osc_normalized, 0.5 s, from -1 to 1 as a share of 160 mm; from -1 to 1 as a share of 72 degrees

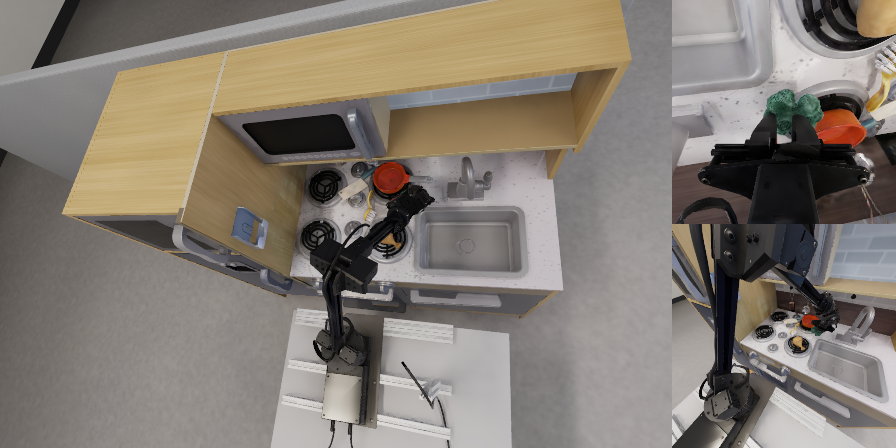R 388 -137 61, 49 15 -86, 1 99 17, 15. Camera -6 -250 922, 33 33 -88, 10 -94 -31

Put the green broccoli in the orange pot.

[-0.022, 0.021, 0.176, 0.000, 0.000, -0.001, 1.00]
